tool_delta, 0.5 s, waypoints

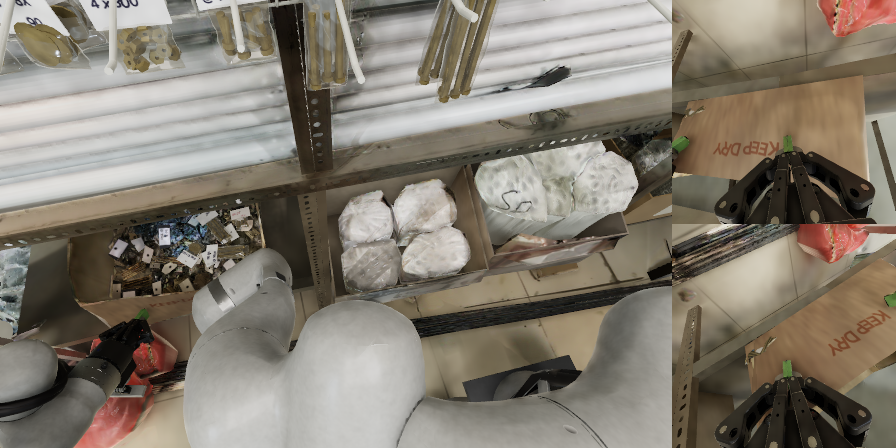R -247 888 235, -36 78 52, -92 -40 -4, 0. L -474 886 185, 5 60 80, -99 13 -4, 0. Camera 1002, 0 90 44, 100 0 0

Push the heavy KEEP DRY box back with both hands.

R467508510501501500500 L476504516500500501499
